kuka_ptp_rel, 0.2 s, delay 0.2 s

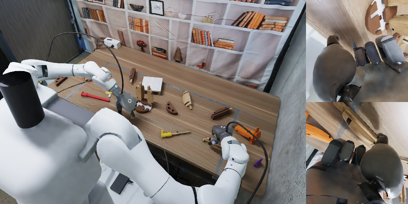R joints -86 -67 13 -86 -36 29 7, 445 -458 30, 9 0 -100, -100 0 -9, 53, tips -67 -133 233, -64 -198 232, -28 -136 138, -7 -141 132, 7 -152 120. L joints 12 56 69 -118 52 -37 -29, 360 40 49, 19 24 -95, 36 -92 -16, 47, tips -69 138 222, -69 197 222, -32 148 126, -15 158 120, 5 162 111. Camera -231 -439 965, 60 31 -73, 46 -89 0

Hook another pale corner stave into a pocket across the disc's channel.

R: PTP_REL {A1 1.04, A2 0.28, A3 -1.33, A4 0.84, A5 -0.66, A6 0.11, A7 -0.69}
R: GRIP(55.8)
L: GRIP(49.6)
